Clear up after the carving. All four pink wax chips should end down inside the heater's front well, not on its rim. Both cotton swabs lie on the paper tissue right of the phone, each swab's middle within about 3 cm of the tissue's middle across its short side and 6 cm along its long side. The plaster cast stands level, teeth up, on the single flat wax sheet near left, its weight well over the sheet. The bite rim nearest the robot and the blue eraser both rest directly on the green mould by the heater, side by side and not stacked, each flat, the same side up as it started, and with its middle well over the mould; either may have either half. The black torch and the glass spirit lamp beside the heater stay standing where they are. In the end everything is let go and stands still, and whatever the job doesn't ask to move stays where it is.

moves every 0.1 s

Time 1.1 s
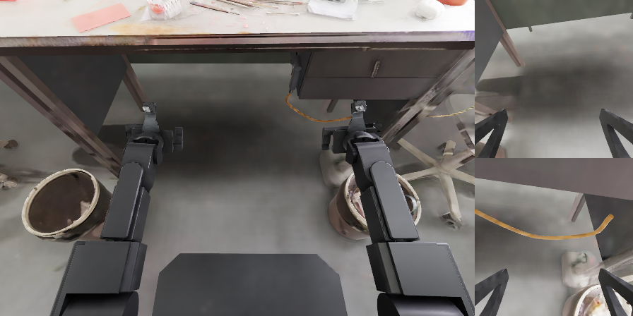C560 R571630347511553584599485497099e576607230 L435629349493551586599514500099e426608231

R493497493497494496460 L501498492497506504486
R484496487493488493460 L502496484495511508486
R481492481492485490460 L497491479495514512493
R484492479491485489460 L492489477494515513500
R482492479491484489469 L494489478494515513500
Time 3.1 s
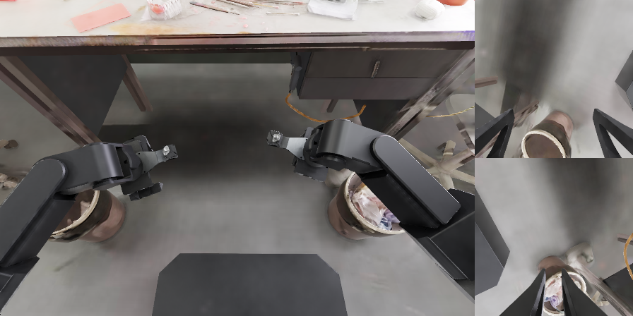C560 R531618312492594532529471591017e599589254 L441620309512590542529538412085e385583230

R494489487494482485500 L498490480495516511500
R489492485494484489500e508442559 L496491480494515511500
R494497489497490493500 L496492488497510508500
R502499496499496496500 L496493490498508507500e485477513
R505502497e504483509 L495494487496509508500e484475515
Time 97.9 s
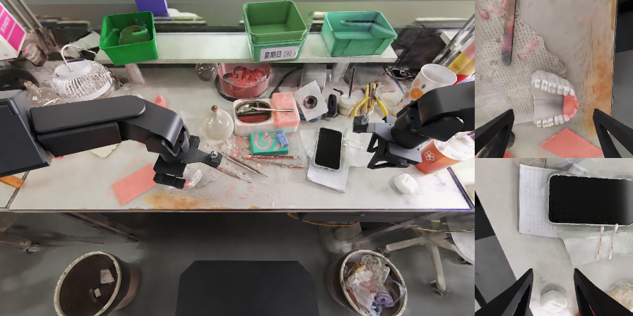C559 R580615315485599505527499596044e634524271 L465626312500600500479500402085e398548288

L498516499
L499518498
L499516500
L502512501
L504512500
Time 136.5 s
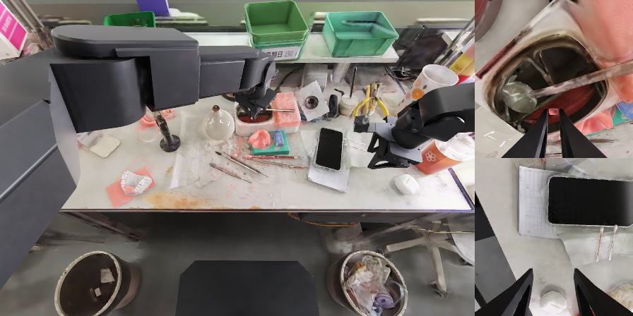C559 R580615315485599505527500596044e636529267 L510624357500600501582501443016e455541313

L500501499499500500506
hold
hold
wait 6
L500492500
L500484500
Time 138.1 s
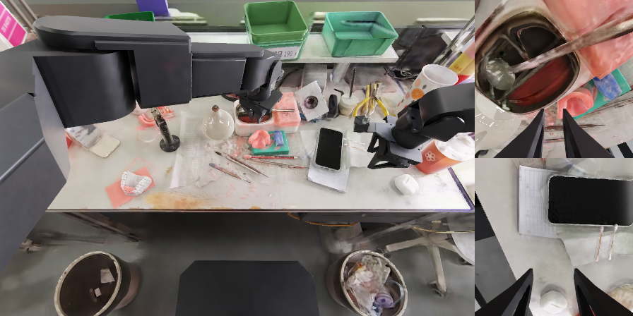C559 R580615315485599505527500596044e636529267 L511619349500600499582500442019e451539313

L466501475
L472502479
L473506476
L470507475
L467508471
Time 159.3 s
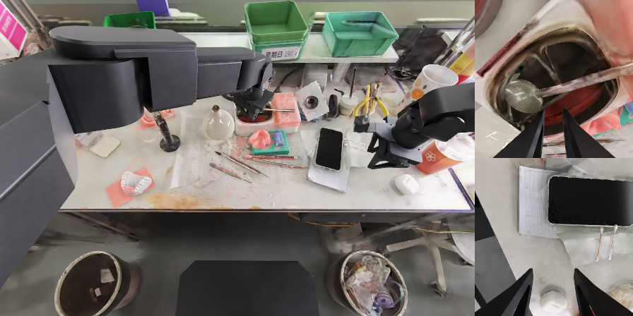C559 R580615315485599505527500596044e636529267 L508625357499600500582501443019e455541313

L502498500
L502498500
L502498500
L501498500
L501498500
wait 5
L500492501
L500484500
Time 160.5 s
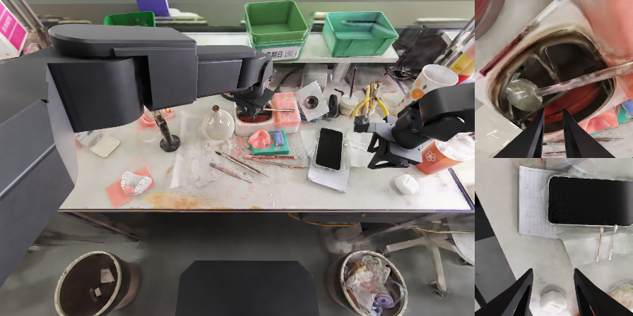C559 R580615315485599505527500596044e636529267 L509623357499600500582501443019e454541313

L499479496502500498500
L495481491503500497500
L484488478503500497525
L470491473504498498525
L473495479503500499515
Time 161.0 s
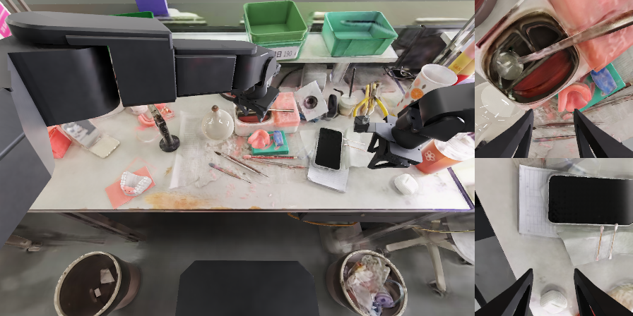C559 R580615315485599505527500596044e636529268 L510615348504600505582499443043e445537313

L479495477504501498500
L478494473505499497500
L472495464504500497500
L477499476
L480501473502501498500
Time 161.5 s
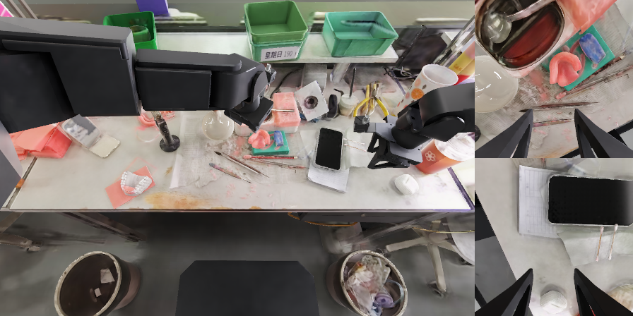C559 R580615315485599505527500596044e636529268 L507610337510599513581499442044e433537310

L478499471505499497500
L472498461505499497500
L477502470
L480501470502501498500e474512487
L478501473503499499500e474513486
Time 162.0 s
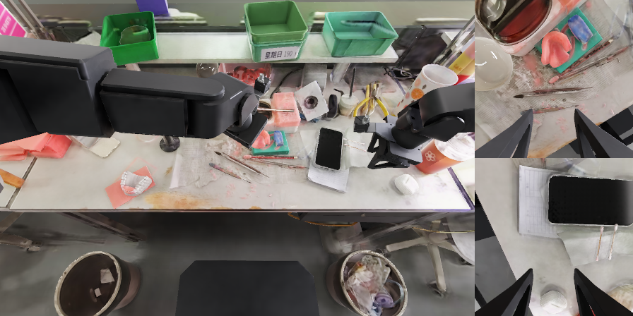C559 R580615315485599505527500596044e636529267 L503607324515596522581500442044e425540307

L475503467501498498500
L481500479
L482502483501499499500
L481505487502498500500
L480507485501498500500
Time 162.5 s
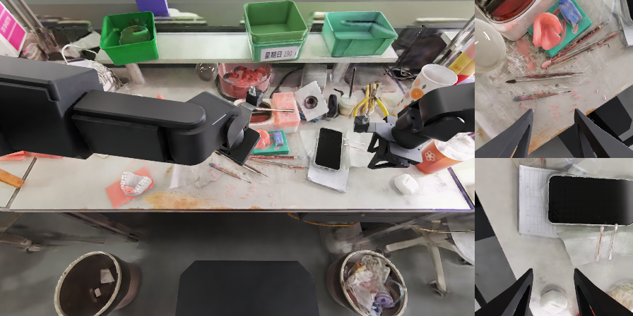C559 R580615315485599505527500596044e636529268 L500606315520595526581499442044e420544304

L481508486
L481507489501498501500
L482507494
L482510494
L482512496
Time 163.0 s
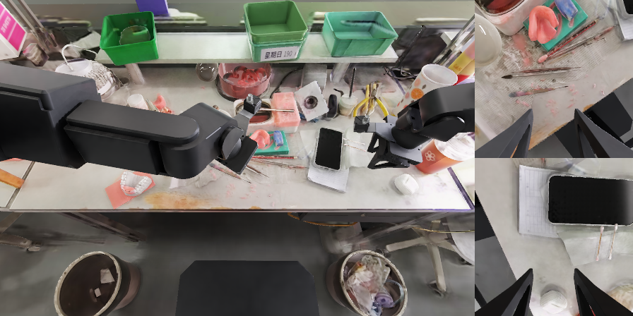C559 R580615315485599505527500596044e636529268 L500607311522594527581499441044e419546303

L482514495500498502500
L482512496
L482509497499498502500
L483507499500497502500
L483506500500497502500
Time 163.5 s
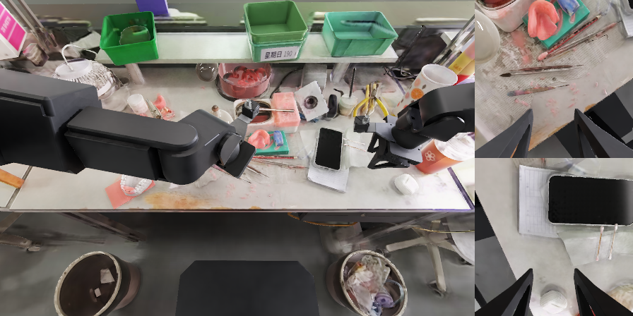C559 R580615315485599505527500596044e636529268 L499608311522594528581499442044e419547302

L484506499
L484507498
L488505499
L495502499
L498500500
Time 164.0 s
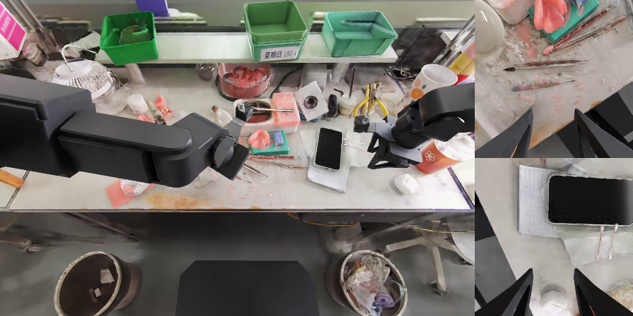C559 R580615315485599505527500596044e636529268 L495610310520594528582500443044e417547301

L498500501
L498501500
hold
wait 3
L499494500
L498488500
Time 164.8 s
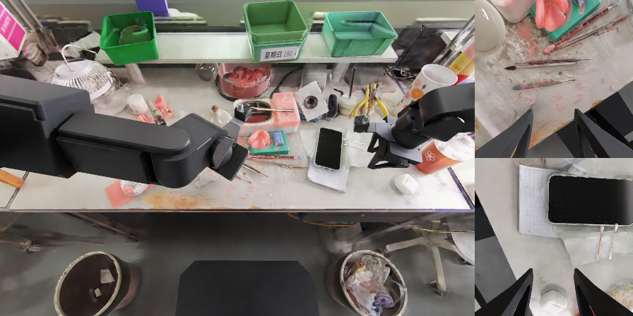C559 R580615315485599505527500596044e636529268 L495610310519594527582500443044e415547301

L491487500499502501495
L484488501499503501495
L471495500498502502492
L465501496497502503492
L473501498498500502492
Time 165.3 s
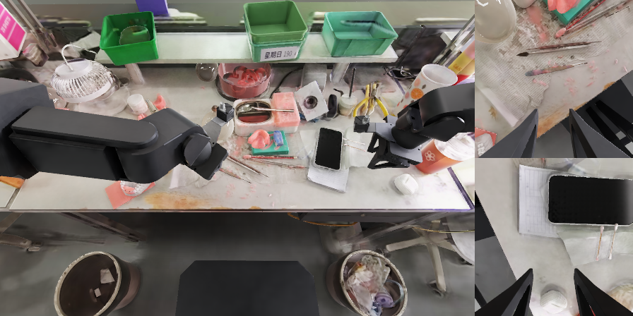C559 R580615315485599505527500596044e636529268 L483608308517596524579501439031e405542296

L474503497498501502492
L473504495498504502492
L461507495497503504495
L475502500e480494483
L477502501499500502500e482495483
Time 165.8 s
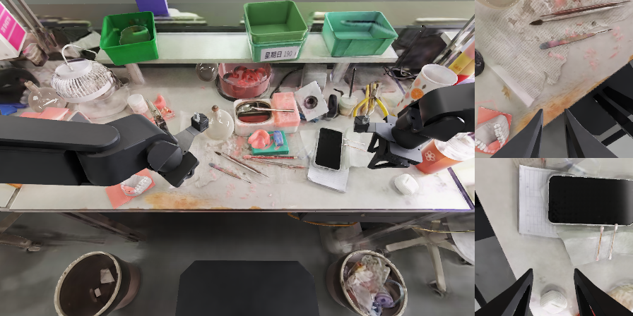C559 R580615315485599505527500596044e636529267 L470611305514597518576501435022e394538288

L475505500499502501500
L460509498497501503500
L470507502498499503500
L471506504499499504500
L471506501499503503500
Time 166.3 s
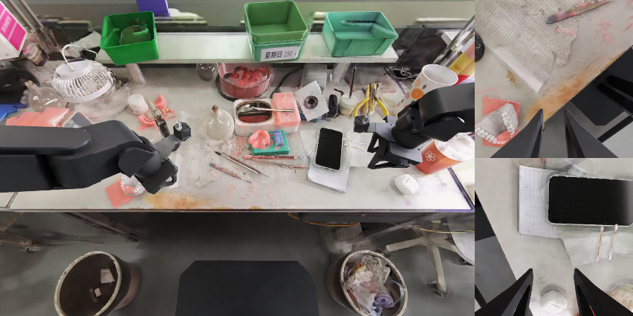C559 R580615315485599505527500596044e636529267 L460614302514598514571499430022e386534280

L458508501498501504500
L468505505499499504500
L471505506500499504500
L470506503499503503500e488494481
L457508502498501505500e485492475
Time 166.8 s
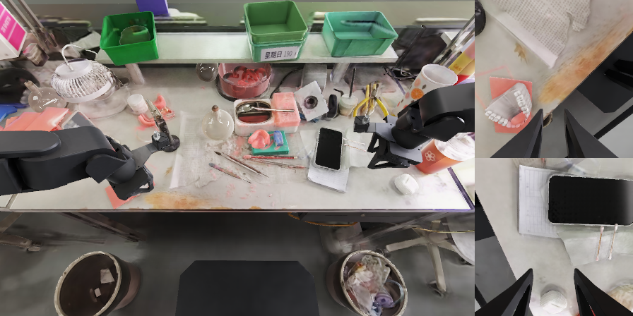C559 R580615315485599505527500596044e636529267 L444618299510599508566499425022e378529270

L467506505500498504500
L471505505500500503500
L469507500498503502500
L456509502498500505500
L466507504499498504500
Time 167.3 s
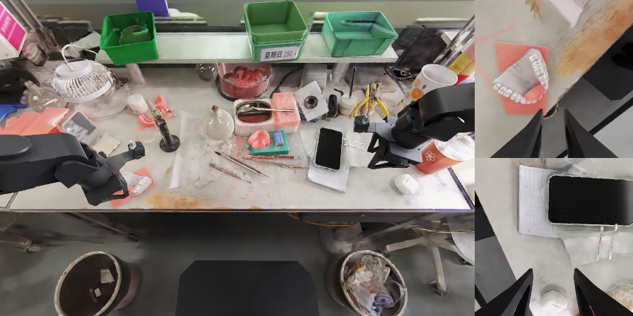C559 R580615315485599505527500596044e636529267 L429622297506600503563499423022e374526262

L471505505500500503500
L468505503500502503500
L460507502499500504500
L462509503499500505500
L469509505500500504500
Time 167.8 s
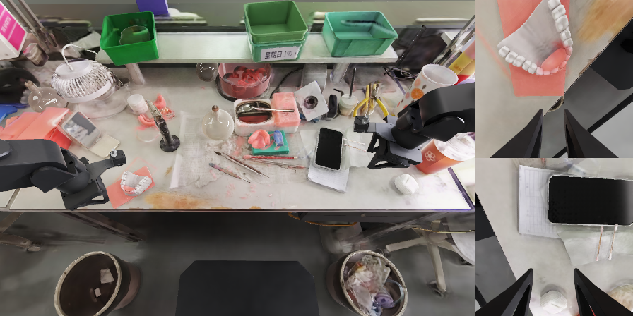C559 R580615315485599505527500596044e636529267 L416626295503600500559499419022e372524257

L476507505499500503500
L481509504
L487510505
L492511504
L496508503
